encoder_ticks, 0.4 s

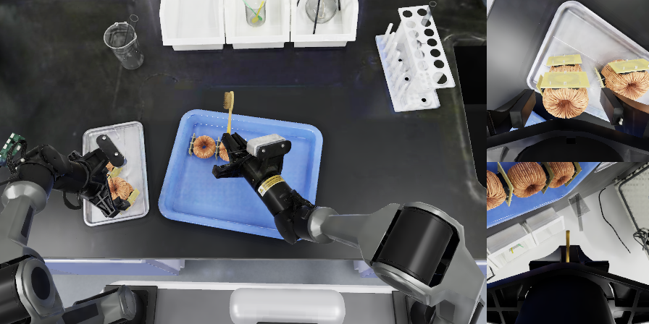R joints 59 114 -50 29 -52 17, 331 83 136, 80 57 -18, -42 75 50, 4. L joints 20 85 -43 -14 50 78, 245 346 77, 14 -14 -98, 76 65 1, 81. Camera 2 4 856, 36 7 -93, 2 -100 -7
2721,3347,1477,2383,1451,2244,4,2279,3013,1555,1891,2618,2940,81

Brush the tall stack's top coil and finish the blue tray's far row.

2724,3339,1477,2383,1451,2245,0,2280,3022,1550,1880,2616,2939,82
